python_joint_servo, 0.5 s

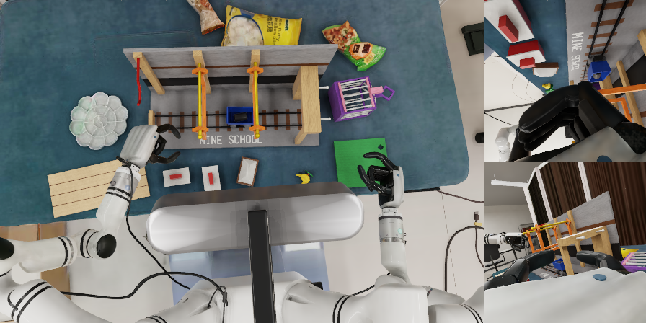R joints -10 -86 13 -99 -82 72 54, 310 -314 162, 66 70 26, 75 -61 -26, 28, tips 1 100 119, -13 125 147, -18 70 92, -34 75 80, -51 77 69. L joints -41 -72 -6 -107 57 60 3, 398 149 159, -1 -79 -62, 99 -12 12, 33, tips -1 96 120, 17 126 146, 20 69 88, 37 74 78, 53 78 69. Camera 193 3 1127, 15 -1 -99, -10 -100 0
right.servo_j([-0.181, -1.499, 0.224, -1.734, -1.428, 1.263, 0.951])
right.gripper.move(0.028)
right.move_thumb(0.001, 0.100, 0.119)
right.move_index(-0.013, 0.125, 0.147)
right.move_middle(-0.018, 0.070, 0.092)
right.move_ring(-0.034, 0.075, 0.080)
right.move_little(-0.051, 0.077, 0.069)
left.servo_j([-0.718, -1.263, -0.102, -1.870, 1.003, 1.040, 0.055])
left.gripper.move(0.033)
left.move_thumb(-0.001, 0.096, 0.120)
left.move_index(0.017, 0.126, 0.146)
left.move_middle(0.020, 0.069, 0.088)
left.move_ring(0.037, 0.074, 0.078)
left.move_little(0.053, 0.078, 0.069)

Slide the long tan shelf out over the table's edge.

right.gripper.move(0.034)
left.servo_j([-0.560, -1.271, 0.121, -1.489, 1.511, 1.159, -0.018])
left.gripper.move(0.056)
left.move_thumb(0.000, 0.092, 0.125)
left.move_index(0.016, 0.133, 0.147)
